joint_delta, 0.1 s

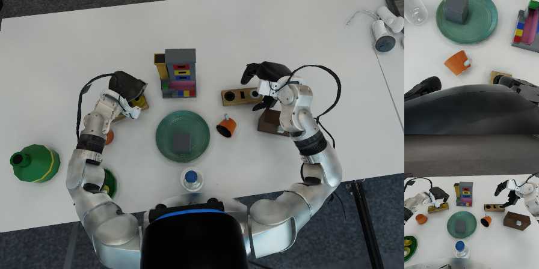R joints -35 -61 20 -10 -7 35 42, 332 -173 160, -13 56 -82, 98 21 -1, 71, tips -28 40 122, -28 126 123, -53 48 55. L joints -44 42 -38 33 46 -18 -11, 401 170 60, 2 1 -100, 71 -70 1, 27, tips 25 63 121, 28 106 118, 58 47 55. Camera 61 -17 725, 29 -3 -96, -10 -100 0

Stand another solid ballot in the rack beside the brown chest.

R500500500500500500500507t500500500i500500500 L598576550275461569431507t500501500i500500500
